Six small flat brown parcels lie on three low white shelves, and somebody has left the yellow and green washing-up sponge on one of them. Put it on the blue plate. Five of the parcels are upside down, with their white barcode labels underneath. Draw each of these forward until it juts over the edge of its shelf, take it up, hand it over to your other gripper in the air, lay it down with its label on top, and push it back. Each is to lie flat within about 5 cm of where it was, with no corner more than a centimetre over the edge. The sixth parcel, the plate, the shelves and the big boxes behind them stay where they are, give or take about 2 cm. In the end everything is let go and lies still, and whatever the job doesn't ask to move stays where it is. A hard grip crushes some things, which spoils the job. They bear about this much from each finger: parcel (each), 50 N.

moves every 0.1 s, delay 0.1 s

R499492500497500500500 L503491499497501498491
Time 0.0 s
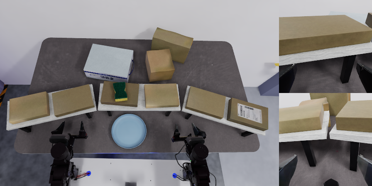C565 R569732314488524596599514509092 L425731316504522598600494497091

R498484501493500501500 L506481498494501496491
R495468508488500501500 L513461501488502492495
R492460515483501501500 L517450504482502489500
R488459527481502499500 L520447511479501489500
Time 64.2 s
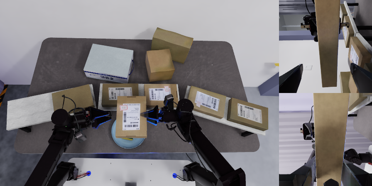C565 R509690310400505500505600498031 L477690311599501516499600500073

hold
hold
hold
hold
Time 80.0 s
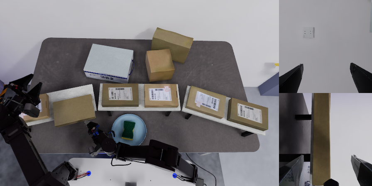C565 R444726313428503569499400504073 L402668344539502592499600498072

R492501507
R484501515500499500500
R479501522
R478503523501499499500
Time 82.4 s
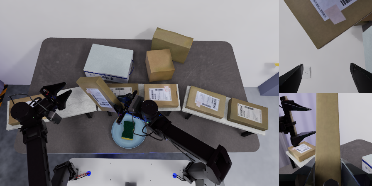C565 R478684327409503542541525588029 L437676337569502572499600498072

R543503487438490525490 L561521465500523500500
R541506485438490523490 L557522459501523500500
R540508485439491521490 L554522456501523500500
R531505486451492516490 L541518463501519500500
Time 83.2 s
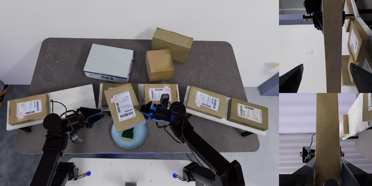C565 R502691320403503522503600497029 L470688313594502533498600500072

R502493500503500501490 L501502500
R502494500503500501490 L500502500
R501494500503500501490 L500502500
R501494500503500501490
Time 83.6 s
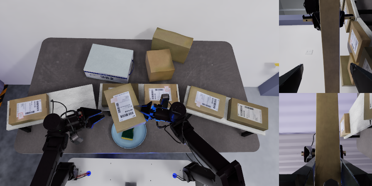C565 R502691319402502522502600497029 L470688313595502532498600500072

R501496500
R500497500
hold
hold
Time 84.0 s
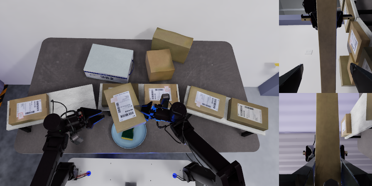C565 R502690319402501522501600499029 L470688312595502532498600499072

hold
hold
L505500502
L510500504
L520499509500498500500
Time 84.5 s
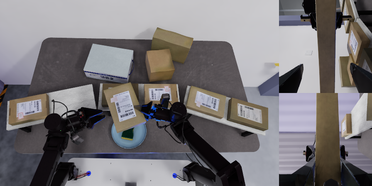C565 R502689319402501522501600499029 L471689313595502532498600499072

L527497512
L527496513501497499500
L524497512501497499500
L515496508501498499460
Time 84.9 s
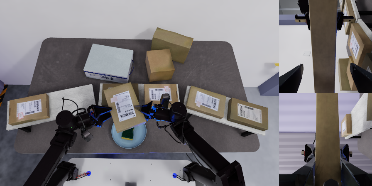C565 R502689319402501522501600499029 L481690316595503533498600498072

L506495505501498499460
L502496502501499499462
L501497502501500499480
R500500500500500500540 L500499501500500500490
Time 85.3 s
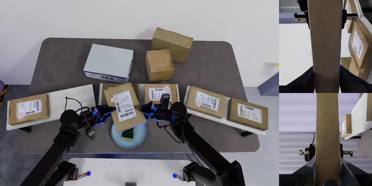C565 R502690320402501522501600499029 L484689318594502534498600500029

R500500500500500500540 L500498500499500500491
R500501500499500499532 L500498500500500499491
R500503500498500499512 L500496500501500499491
R500503500 L500496500
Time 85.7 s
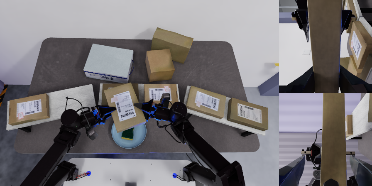C565 R502689320402500522500600500070 L484690318594502534498600498029

R500503500 L500498500
R500503500
hold
R503502499
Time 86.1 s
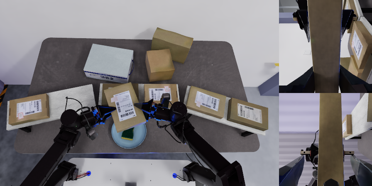C565 R502689320402501522501600500071 L484689318594502534499600499029

R507501498
R522500495 L496499507498492500490
R536500492 L491499514495485500490
R547498493501507500500 L479502524491472501490
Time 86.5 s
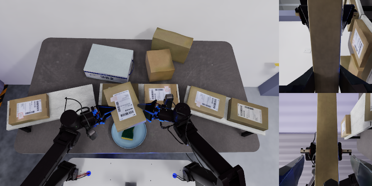C565 R508689319403501523501600499071 L483688319592502539499600498028

R552497496501513499500 L469505529489464501490
R558497502501526499500 L456509527488459502490
R561500505500535499500 L448512522489457503490
R562504505500539499500 L441515513490457504490
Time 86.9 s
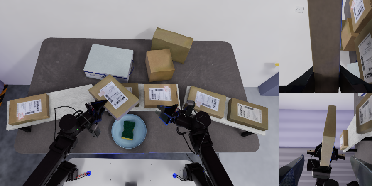C565 R529687318411500546501600502071 L471690328566511575501599485028

R561509504499539499500 L435516506492457504490
R544510502499528500500 L430519497494457505490
R528508501499518500500 L428523490495457506490
R513504500499508500500 L434530487496462507490
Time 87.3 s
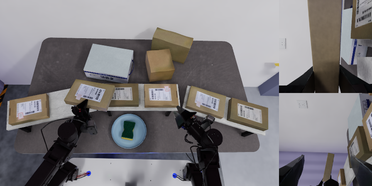C565 R549689319438500579503600502071 L447695329516521596505597478028

R505501500500503500500 L441535485498466507490
L462528490499479505490
L479518495501488502490
L493505499503496500490
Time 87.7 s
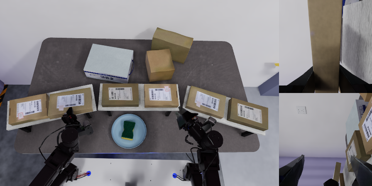C565 R551690318441501581503600500071 L428707325479525595505597476028

L497500500502498499490
L499497500
L499498500
L499498500
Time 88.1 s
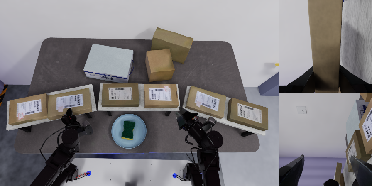C565 R551690318442501581503600501071 L427709325477524594506597477029

L499498500
L499498500
L499498500
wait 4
L500505501
L501511501
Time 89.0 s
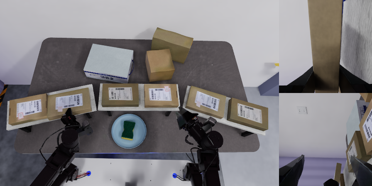C565 R551690318442501581503600501071 L427708325476523594506597478029

L501523501501500501490
L501530501
L502527501
L502520501501499501490
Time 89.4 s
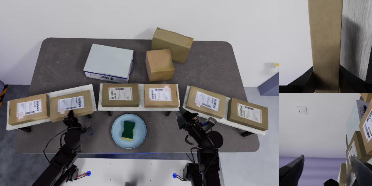C565 R551690318442501581503600501071 L427717325476523594506597478029

L501512500
L500507500
L500507500500500500540
L501509500500501500540
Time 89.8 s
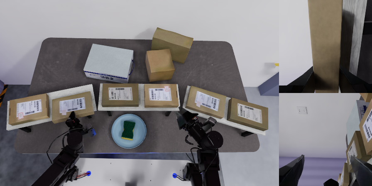C565 R551690318442501581503600501071 L427721325475521594506598480034

L501512500499501501540
L501514500499501501533
L502511497497501500520
L503508494494501500508
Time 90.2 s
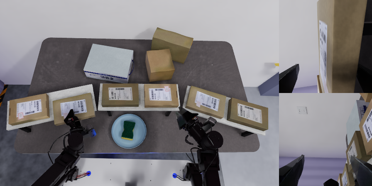C565 R551690318442501581503600501071 L427724325475520595507598481088

L504506488490502499500
L504506483487502498500
L504507480483501497500
L503508478481501498500
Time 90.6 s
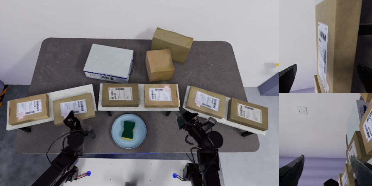C565 R551690318442501581503600501071 L429723321478530593510595472091

L500501483484500499500
L498497489487500500500
L498489500490500499500
L496485508491501499500
